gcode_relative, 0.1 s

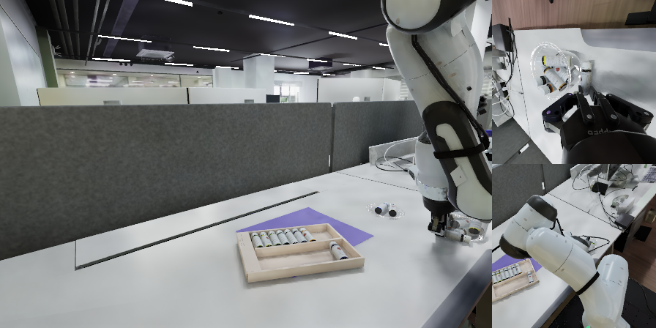R 353 -321 23, 4 -52 -85, -11 84 -53, 22. Camera 146 504 383, 80 -55 -23, -57 -82 -3

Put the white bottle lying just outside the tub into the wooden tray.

G91 G1 X1.4 Y5.1 Z12.0 A0.1 B-0.1 C-0.2 S0.0
